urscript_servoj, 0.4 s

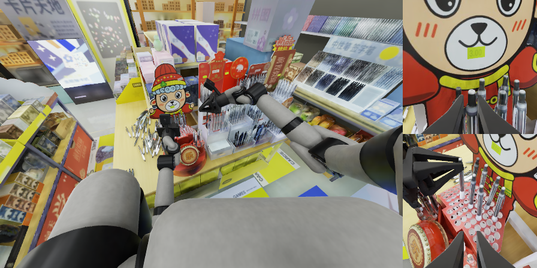R joints -34 25 -28 -102 16 36 -58, 579 46 332, 12 84 -53, 99 -15 -1, 11. L joints 26 2 0 -126 -5 5 -2, 577 202 272, 99 5 10, 5 -100 -1, 11. Torso joints 709. Base. Camera 64 63 676, 71 -3 -71, -2 -100 2
servoj([-0.5870, 0.4413, -0.4947, -1.7782, 0.2727, 0.6276, -1.0089]) # right
rq_move(225) # right
servoj([0.4474, 0.0339, -0.0081, -2.1952, -0.0932, 0.0871, -0.0321]) # left
rq_move(223) # left
set_torso([0.709])
set_base([0.000, 0.000, 0.0000])

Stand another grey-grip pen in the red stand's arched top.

rq_move(224) # right
servoj([0.4584, 0.0092, -0.0008, -2.1665, -0.1094, 0.0523, -0.0517]) # left
rq_move(255) # left
set_base([0.000, 0.000, -0.0005])
